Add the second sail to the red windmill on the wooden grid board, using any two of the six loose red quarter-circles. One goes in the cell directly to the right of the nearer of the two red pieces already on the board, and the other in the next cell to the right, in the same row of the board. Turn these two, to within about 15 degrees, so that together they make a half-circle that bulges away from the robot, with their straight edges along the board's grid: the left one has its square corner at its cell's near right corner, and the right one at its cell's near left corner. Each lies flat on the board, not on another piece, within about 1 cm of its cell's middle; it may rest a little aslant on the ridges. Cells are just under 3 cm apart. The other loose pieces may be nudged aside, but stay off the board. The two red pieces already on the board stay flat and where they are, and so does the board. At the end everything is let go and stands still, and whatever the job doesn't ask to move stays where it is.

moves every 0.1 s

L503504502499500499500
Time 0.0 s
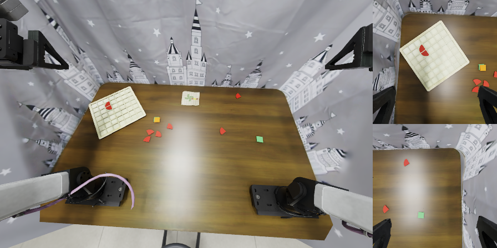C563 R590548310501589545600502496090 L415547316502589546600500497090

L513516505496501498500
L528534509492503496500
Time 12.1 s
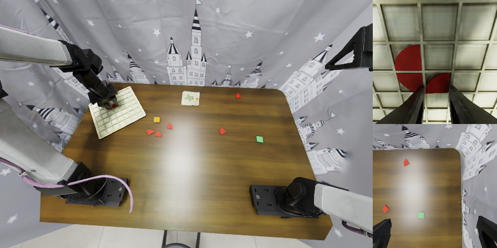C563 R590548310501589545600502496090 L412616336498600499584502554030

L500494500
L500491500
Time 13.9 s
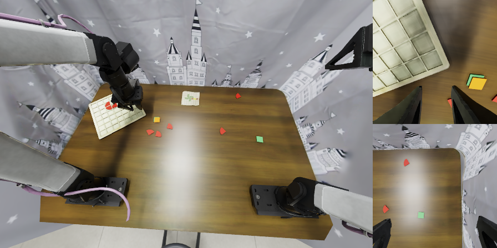C563 R590548310501589545600502496090 L447604323498600500599502514031

L533496483500507500500
L533496484501507500500
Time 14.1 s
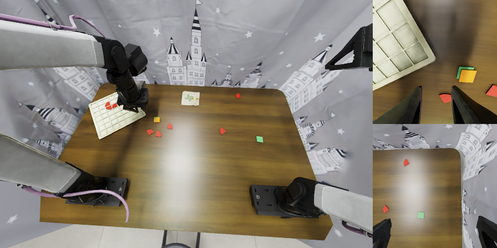C563 R590548310501589545600502496090 L454604319497600500600503507031

L533498484501507500500
L532499485501507500500
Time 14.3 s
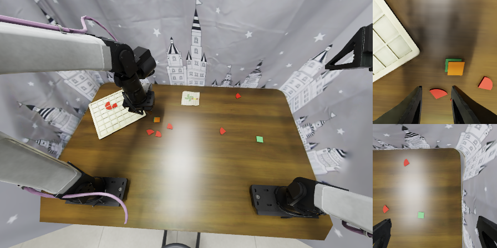C563 R590548310501589545600502496090 L460604316497600500600503501031

L533501486501506499500
L533504488501506499500
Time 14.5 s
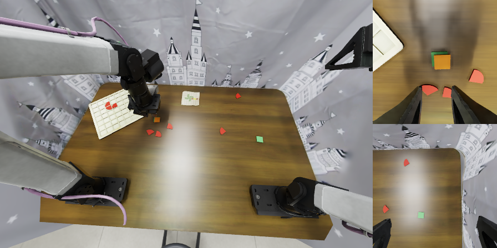C563 R590548310501589545600502496090 L465604314498600500600502495031

L534507488500507499500
L533510489500506500500
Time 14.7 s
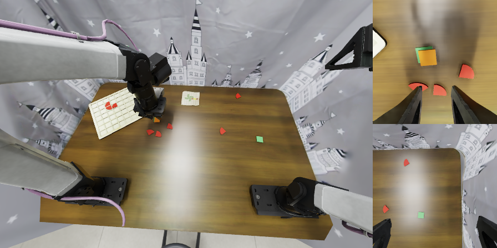C563 R590548310501589545600502496090 L470605311498600500599503490031

L524508494500504500500
L522506498501503499500
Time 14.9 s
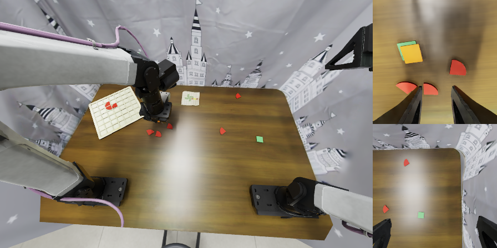C563 R590548310501589545600502496090 L474607308497600499599503486031

L520505501502502499500
L520506501502502499500
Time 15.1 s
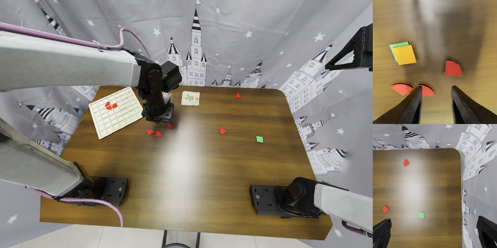C563 R590548310501589545600502496090 L475608308497600499599502485031

L519506500501502499500
L515503502
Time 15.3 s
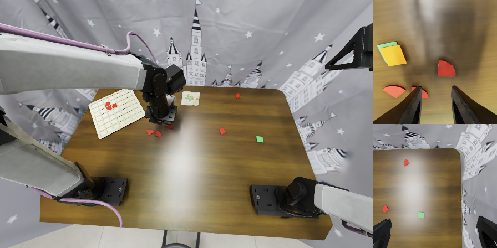C563 R590548310501589545600502496090 L478610307497600499598503482031

L512503504502501499500
L510504504502502499500
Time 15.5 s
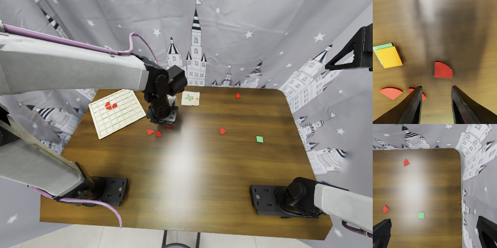C563 R590548310501589545600502496090 L479610307498600500598502481031

L510506503501503499500
L509508502501503500500
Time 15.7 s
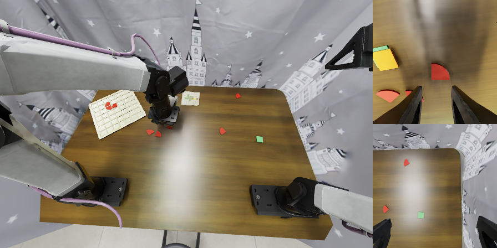C563 R590548310501589545600502496090 L480611307498600500598502480031

L508508501501504500500
L507505501501503500500
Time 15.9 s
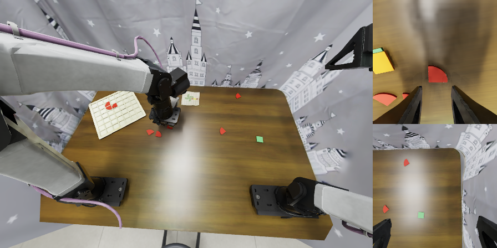C563 R590548310501589545600502496090 L481612307498600500598502478031

L504503502
L502503501
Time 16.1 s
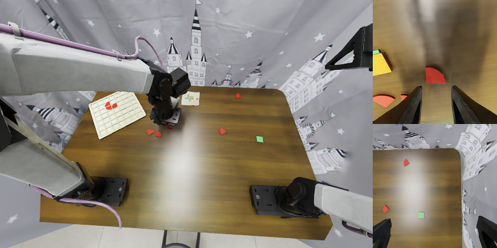C563 R590548310501589545600502496090 L482612307499600501597501478031

L501503501
L501503501
L501503501
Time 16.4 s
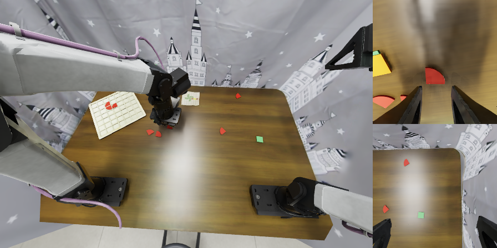C563 R590548310501589545600502496090 L482613307499600501597501477031

L501502501
hold
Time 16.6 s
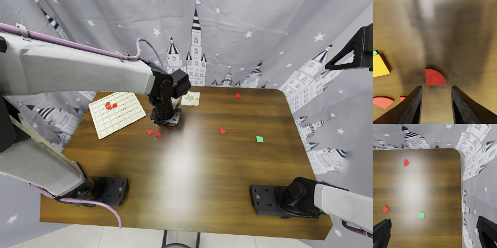C563 R590548310501589545600502496090 L481613307498600500597502477031

L501499502
L501498502
L501498502
L501498502
L501498502
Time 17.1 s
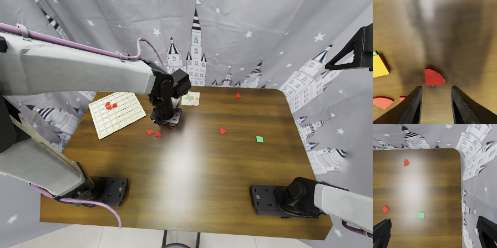C563 R590548310501589545600502496090 L482613307498600500597502477031

hold
hold
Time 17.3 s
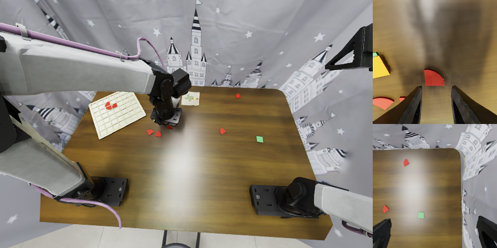C563 R590548310501589545600502496090 L482613307498600501597502477031

hold
hold
hold
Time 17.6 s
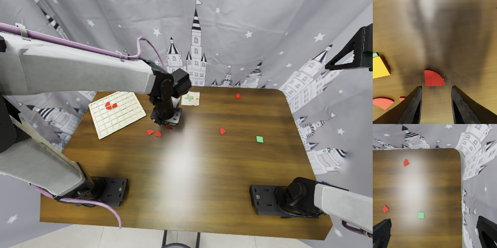C563 R590548310501589545600502496090 L482613307498600501597502477031

L499505499500499500513
L498508498500499500513
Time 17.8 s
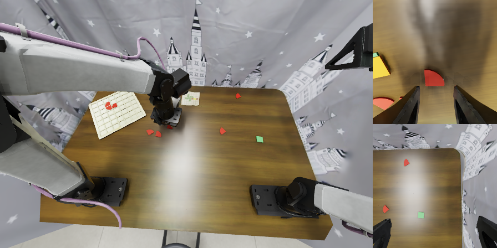C563 R590548310501589545600502496090 L482613308498600501597502477040

L497511498499498500507
L496514496
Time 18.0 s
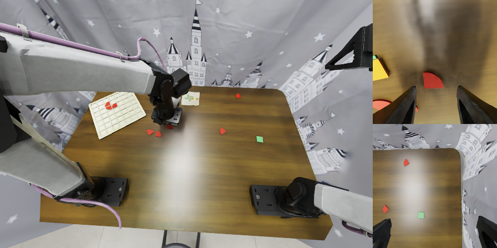C563 R590548310501589545600502496090 L482614308499600502597501477043

L495513495
L495513495
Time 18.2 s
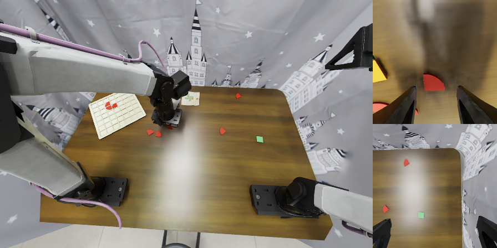C563 R590548310501589545600502496090 L482615307498600501597502477043

L496513496
L496513497
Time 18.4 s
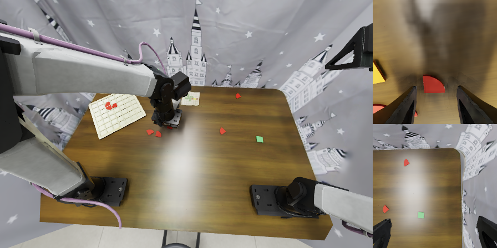C563 R590548310501589545600502496090 L482616307499600501597502477043

L496512497
L496509497
